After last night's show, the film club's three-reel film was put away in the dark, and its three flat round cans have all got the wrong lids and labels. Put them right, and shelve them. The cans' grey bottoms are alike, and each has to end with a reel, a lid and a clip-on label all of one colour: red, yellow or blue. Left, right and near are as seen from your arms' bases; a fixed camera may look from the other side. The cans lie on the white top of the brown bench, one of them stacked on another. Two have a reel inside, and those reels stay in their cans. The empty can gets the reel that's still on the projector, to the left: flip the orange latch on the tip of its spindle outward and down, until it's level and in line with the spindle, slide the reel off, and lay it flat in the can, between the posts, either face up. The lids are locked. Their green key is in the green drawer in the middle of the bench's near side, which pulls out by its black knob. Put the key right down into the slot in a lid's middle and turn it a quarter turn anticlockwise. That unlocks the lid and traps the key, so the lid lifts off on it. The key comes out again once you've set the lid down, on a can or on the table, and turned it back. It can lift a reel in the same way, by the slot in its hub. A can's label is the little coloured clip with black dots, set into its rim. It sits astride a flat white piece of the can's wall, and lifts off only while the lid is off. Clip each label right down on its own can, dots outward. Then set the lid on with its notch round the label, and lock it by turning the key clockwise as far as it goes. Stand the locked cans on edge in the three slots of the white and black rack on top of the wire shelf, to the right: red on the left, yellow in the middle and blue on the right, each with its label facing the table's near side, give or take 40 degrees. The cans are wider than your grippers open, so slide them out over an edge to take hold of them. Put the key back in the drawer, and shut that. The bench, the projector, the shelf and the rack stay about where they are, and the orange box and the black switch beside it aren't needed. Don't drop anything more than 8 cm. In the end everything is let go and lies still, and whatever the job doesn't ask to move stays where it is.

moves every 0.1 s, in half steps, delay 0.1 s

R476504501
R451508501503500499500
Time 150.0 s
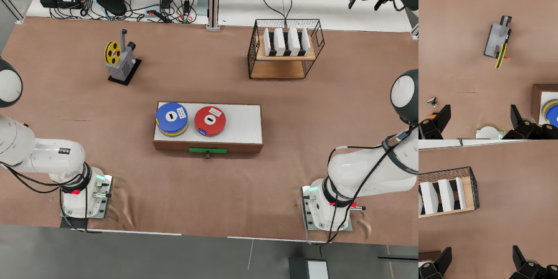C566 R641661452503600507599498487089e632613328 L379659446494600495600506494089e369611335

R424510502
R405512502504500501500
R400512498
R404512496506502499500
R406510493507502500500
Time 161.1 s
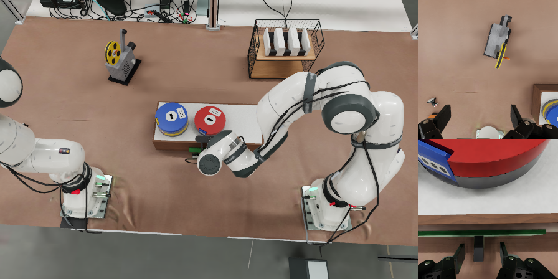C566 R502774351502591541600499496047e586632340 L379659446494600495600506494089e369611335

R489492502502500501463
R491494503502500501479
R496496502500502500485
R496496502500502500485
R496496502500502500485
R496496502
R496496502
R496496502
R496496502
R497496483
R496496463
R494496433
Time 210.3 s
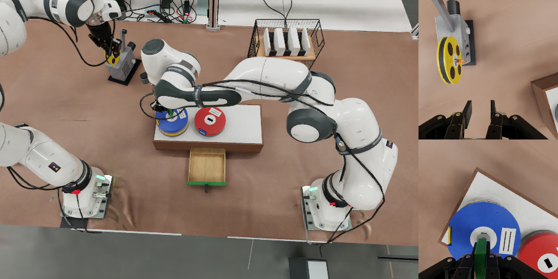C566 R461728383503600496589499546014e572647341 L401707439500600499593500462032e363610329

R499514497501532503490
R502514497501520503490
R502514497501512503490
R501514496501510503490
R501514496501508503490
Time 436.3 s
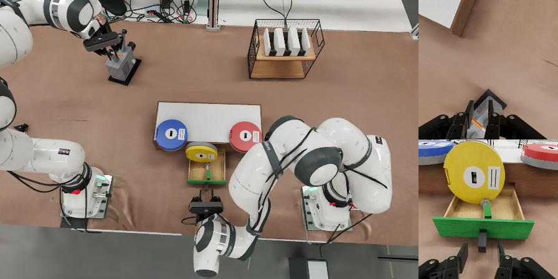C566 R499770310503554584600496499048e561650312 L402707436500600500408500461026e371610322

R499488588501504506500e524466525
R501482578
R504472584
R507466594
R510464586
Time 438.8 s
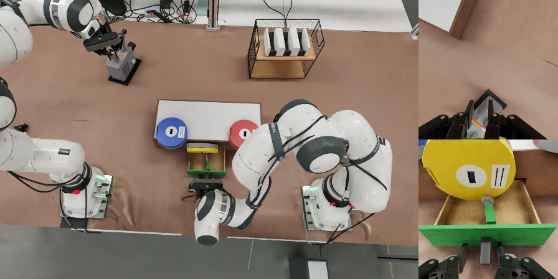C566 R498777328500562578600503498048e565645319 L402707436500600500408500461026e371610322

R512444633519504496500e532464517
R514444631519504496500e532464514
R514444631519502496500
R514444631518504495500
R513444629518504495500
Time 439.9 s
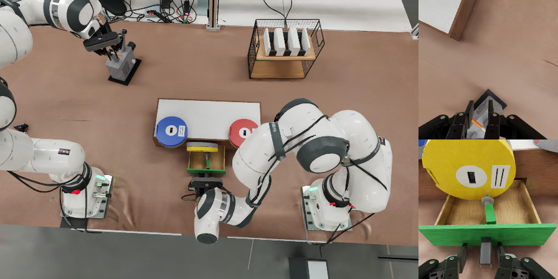C566 R497777329500562578600503498048e566645320 L402707436500600500408500461026e371610322

R500498500
hold
R504490529
R507480558
R513472585
R513472585
R516462614509502497500
R519454638519504493500
R520454636520504492500
R520454636520504492500
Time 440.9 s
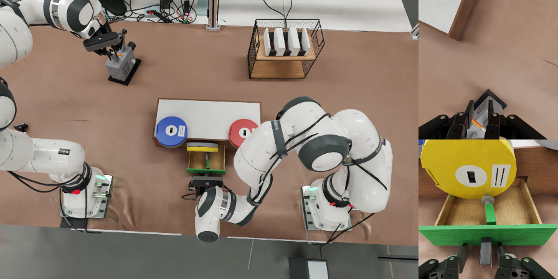C566 R497777329499564577600504498048e566643320 L402707436500600500408500461026e371610322

R520454636520504492500
R520454636520504492500
R520454636520504492500
R520454636522504493500e526472515
R520454636522504493500e526472515
R520454636522504493500
R520454636519506493500
R520454636519506493500
R520454636519506493500
R521454634519506493500
R520454633519506493500
R500500500500500500500
hold
R498502492
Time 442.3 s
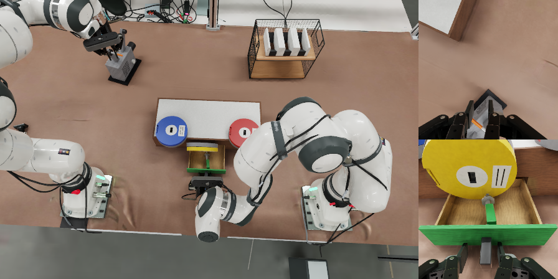C566 R497777329498563577600504499048e566643319 L402707436500600500408500461026e371610322

R500502493
R500502493
R499502494
R499502497
R499502497
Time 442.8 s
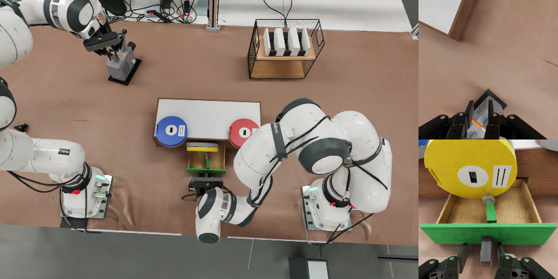C566 R497777329498563578600504500048e566643318 L402707436500600500408500461026e371610322

R499502497
R501486481
R501470467
R500444452495498497500
R505418446493496493500
R508392462488486485500
R513370484487478479500
R519366508482470476500
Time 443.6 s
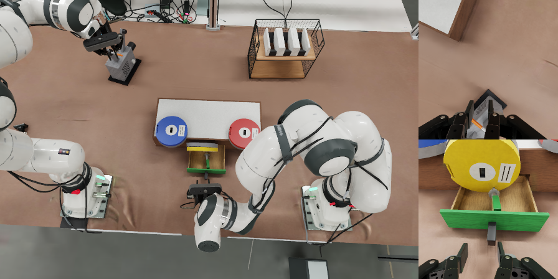C566 R495771319496566575600501505048e569640317 L402707436500600500408500461026e371610322

R527372525479466477500
R534380535479464477505
R539388538482462476505
R542396538484460477505
R541402537483458479500
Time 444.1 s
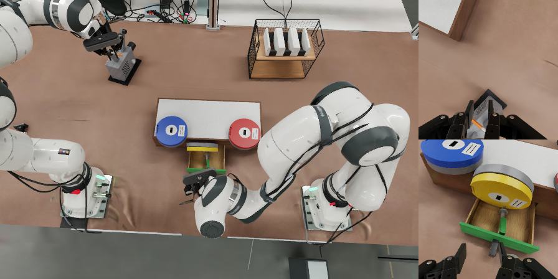C566 R493753321491577563595488529053e585626318 L402707436500600500408500461026e371610322

R541410544486458481500
R541416551487456484500
R541428561488456485500
R541436568490456486500
R540448574492458490500
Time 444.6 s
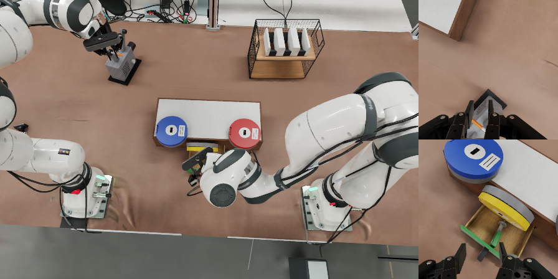C566 R495742328484586548581483557053e601616315 L402707436500600500408500461026e371610322

R536456572493464493500
R534464564496470495500
R531470544499480497500
R527472535501484498506
R526472529500484500506
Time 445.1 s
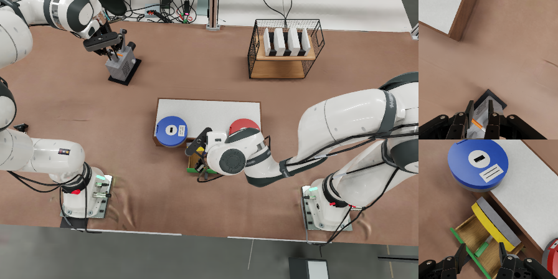C566 R498738339480590538566484573053e609614312 L402707436500600500408500461026e371610322

R523472530500486500505
R526470534500488500500
R524470533502490501500
R524470533502490501500
R522470532502490501500
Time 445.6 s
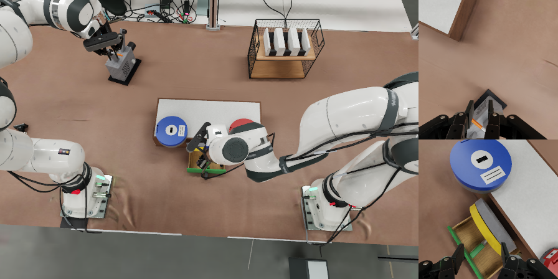C566 R498738342478591534559485579059e610613312 L402707436500600500408500461026e371610322

R523472527502492501500
R522472522514452486500
R522472517525416473500
R521472512523424477500
R519472508526410472500
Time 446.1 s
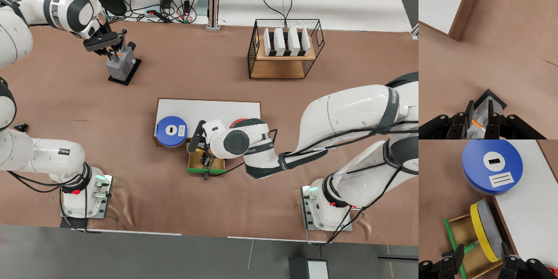C566 R499737345477592532533476591058e610613313 L402707436500600500408500461026e371610322

R518472505529398467500
R517472504525418473500
R517472504528408468500
R514472504532392463500
R516472506536378457500
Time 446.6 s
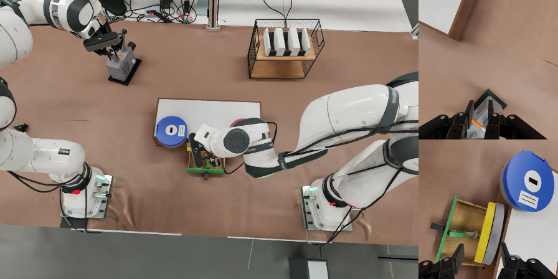C566 R499737346477592532470462587058e610613313 L402707436500600500408500461026e371610322

R514472507528410468500
R514472507529404467500
R514472507534392460500
R513472509538374453500
R513472509540366450500
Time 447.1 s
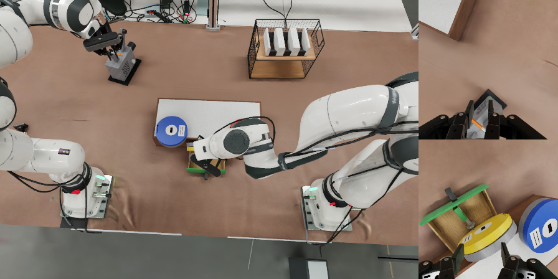C566 R499737345475592532413465536058e610613313 L402707436500600500408500461026e371610322

R511472509543362449500
R511472509543360449500
R511472509543360449500
R511472512544358448500
R513474513546358449500
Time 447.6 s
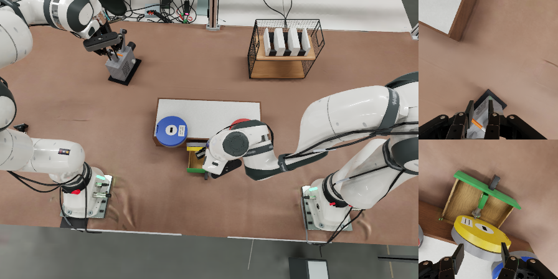C566 R499737344475592531416496445058e610613312 L402707436500600500408500461026e371610322

R512474515546356449500
R513474513546356449500
R514474514533400464500
R516476513523442479500
R517476511516474491500
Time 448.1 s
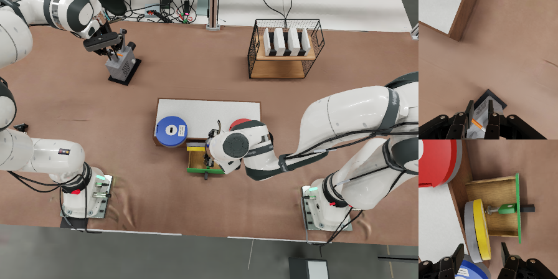C566 R499737345476592531486528405058e610613312 L402707436500600500408500461026e371610322

R518476509511488495500
R518476509508494498500
R518476512508496498500
R518476512507498500500
R516480508
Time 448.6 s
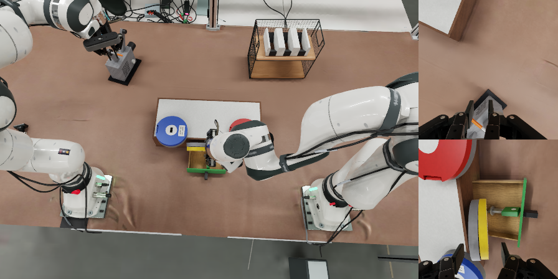C566 R499736345476592532495532405058e611613312 L402707436500600500408500461026e371610322

R511486505
R506494502
hold
R498504499
R496506499
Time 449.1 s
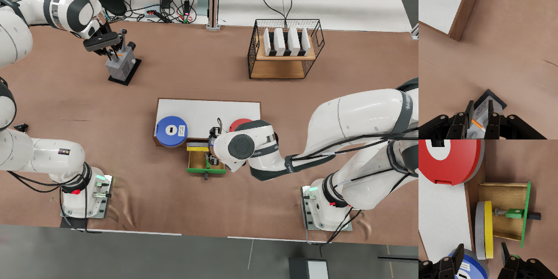C566 R501733346475591534495534406058e614612309 L402707436500600500408500461026e371610322

R496504499
R494504498
R494504498
R494504498
R494504498
R494504498
R494504498
R494504498
R496504499
R494504501
R494502501
R494500501
hold
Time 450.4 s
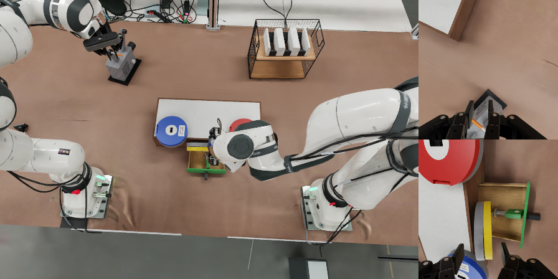C566 R501734346476591534495534406058e614612310 L402707436500600500408500461026e371610322

hold
hold
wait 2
R496518507
R490538515
R484556521
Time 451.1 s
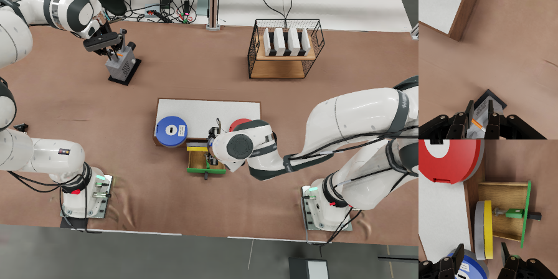C566 R501735347476591535495534406058e612613311 L402707436500600500408500461026e371610322

R477570523
R473568523
R474562521
R478540512
R484520506
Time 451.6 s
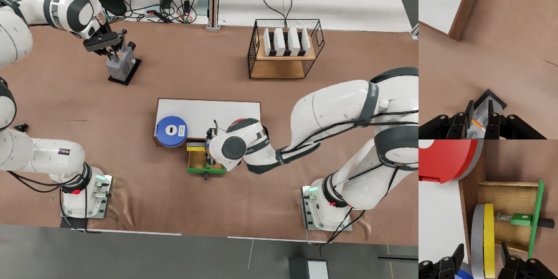C566 R499746351477591535496535406058e604616318 L402707436500600500408500461026e371610322

R488504499
R492496497
R497494498498500503460
R498494496498500503460
R499496497498500503460
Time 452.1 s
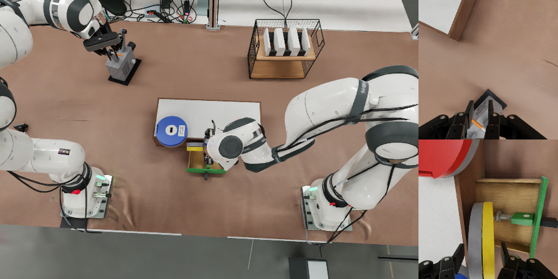C566 R497748352477591534496534406049e602617320 L402707436500600500408500461026e371610322

R501496498499500502460
R503496499499500502467
R503496499500500500467
R504496498500500500467
R502496497
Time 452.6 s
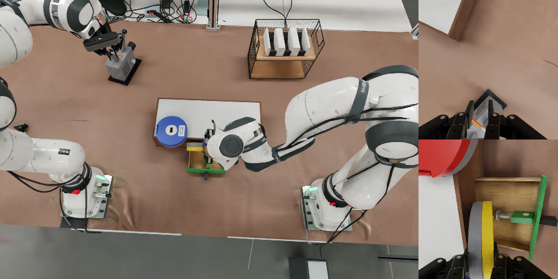C566 R497748352476591533495533406033e602617320 L402707436500600500408500461026e371610322

R501496498
R501496498
R503496499
R503480492
R502464487
R502446482
R504432479
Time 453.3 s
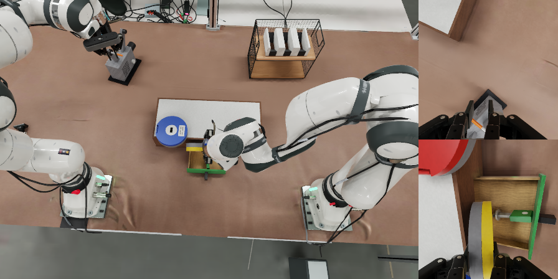C566 R496746350475591533495533406033e603617320 L402707436500600500408500461026e371610322

R509426482
R514426486
R518420491
R518416495
R516394494
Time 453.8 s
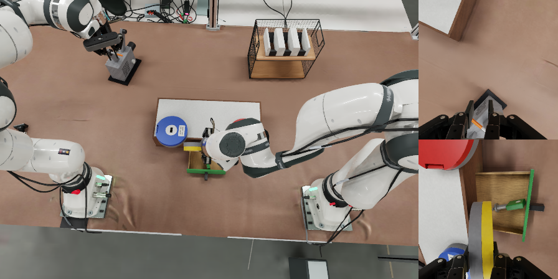C566 R495735347474591533495532406033e609614314 L402707436500600500408500461026e371610322

R514396493504502498490
R512400489502500497490
R509386487
R506374484496498495490e574496561
R503400488483540511490e553498554
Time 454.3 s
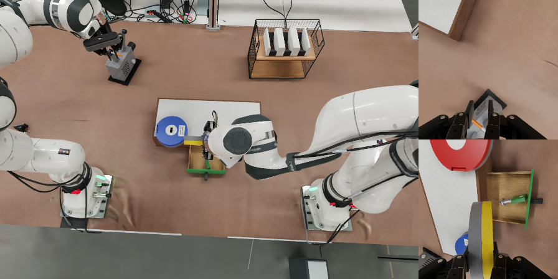C566 R496718346474590536493535407033e619611310 L402707436500600500408500461026e371610322

R503424492472582527490e534500542
R503450495463616541490
R502474497462634547490
R502490501461642548490
R500494500459644547490
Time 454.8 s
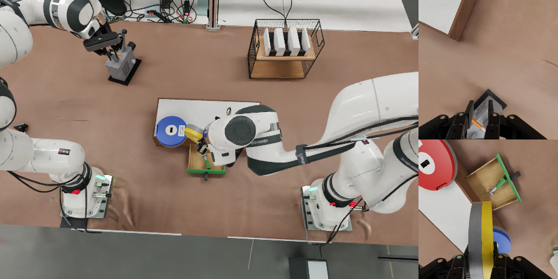C566 R497708345473590534438511422033e626611315 L402707436500600500408500461026e371610322

R499494502458646549490
R497494501458646549490
R496494502458646549490
R494494501458646549490
R493494500457646551490
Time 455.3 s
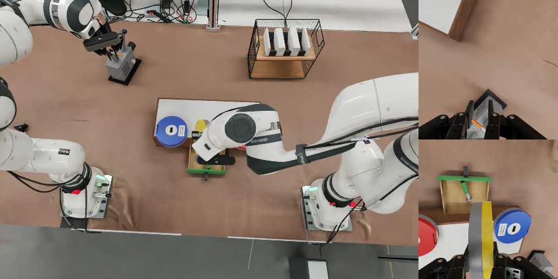C566 R498708345474590535404471503033e626611314 L402707436500600500408500461026e371610322

R492494502458646552490
R490494501458646552490
R491496499457648553490
R491498499467606538490
R492498497480564523490e492500487
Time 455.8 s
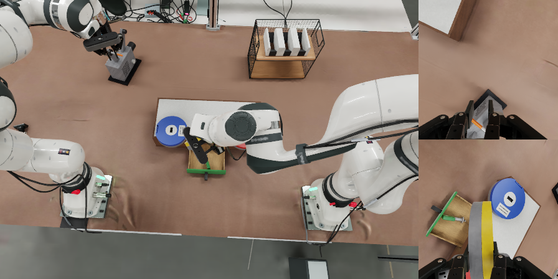C566 R498707346476590536458457580033e626611313 L402707436500600500408500461026e371610322

R492500497488530511490e492500487
R491500496492512504490
R491502496493506503490
R491504496494504501490
R491504496
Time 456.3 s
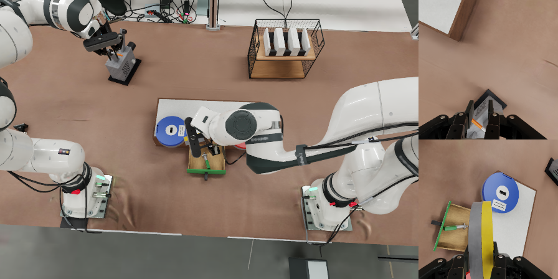C566 R498707346476590535477459588033e626611312 L402707436500600500408500461026e371610322

R491504496
R491502499
R493502500
R492500502
R493498503
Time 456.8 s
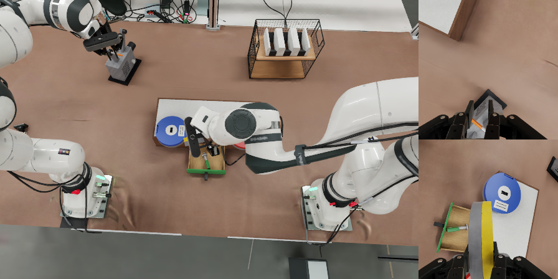C566 R498707345476591534478461590033e626611312 L402707436500600500408500461026e371610322

R494498501
R497498501
hold
hold
hold
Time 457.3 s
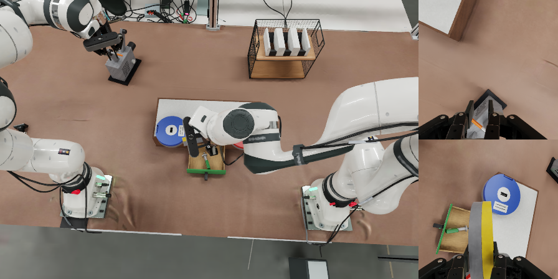C566 R496707345476591534478461590033e625611312 L402707436500600500408500461026e371610322

hold
R512490522498508499490
R520482542496516499490
R531472566496524499490
R540464581494530498490
R546460586494534498490
R550458584493536500490
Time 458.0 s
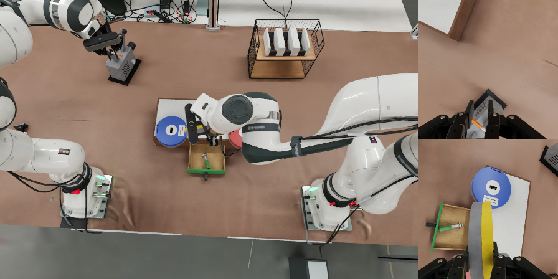C566 R499704355480592534488463592033e625611312 L402707436500600500408500461026e371610322

R552456580493536500490
R554456577493536500490
R544466553494526501490
R545466552494526501490
R549468552493530500490
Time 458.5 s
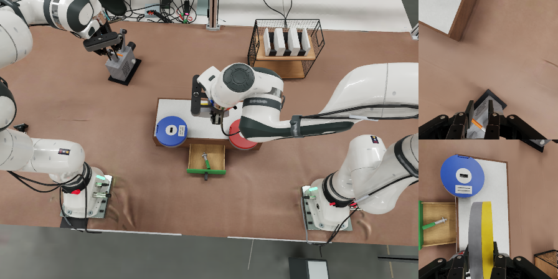C566 R505698371487593534507467594033e626611313 L402707436500600500408500461026e371610322

R557464562493534500490
R547468548494526501490
R549468552494526501490
R556468554493530500490
R563464561493534500490
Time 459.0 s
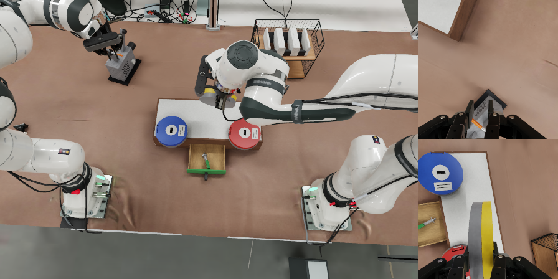C566 R512694382492594533522470593033e627611314 L402707436500600500408500461026e371610322

R551470546494526501490
R553470547494528501490
R558470546492532502490
R567468554492536502490
R574466561492538502490
